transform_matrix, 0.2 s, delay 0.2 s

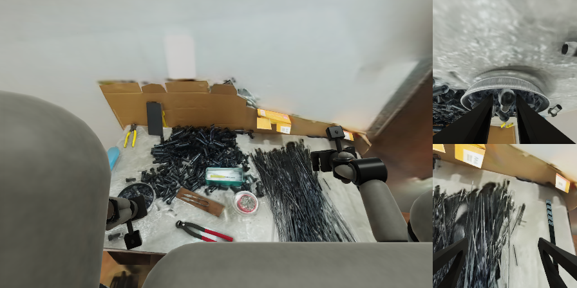R 519 -345 165, 74 -13 -66, 1 -98 20, 89. L 369 335 41, 40 14 -91, -33 94 0, 28. Base. Camera 67 62 700, 69 -1 -72, 0 -100 2
right matrix: 0.671 0.011 0.741 0.519 0.159 -0.979 -0.129 -0.345 0.724 0.205 -0.659 0.165; gripper: 0.089
left matrix: -0.855 -0.333 0.399 0.369 -0.301 0.943 0.141 0.335 -0.423 0.001 -0.906 0.041; gripper: 0.028
base: 0.000 0.000 0.000

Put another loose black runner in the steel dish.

right matrix: 0.671 0.010 0.741 0.519 0.159 -0.979 -0.131 -0.345 0.724 0.205 -0.658 0.165
left matrix: -0.851 -0.331 0.408 0.372 -0.298 0.944 0.144 0.334 -0.433 0.001 -0.901 0.042; gripper: 0.030
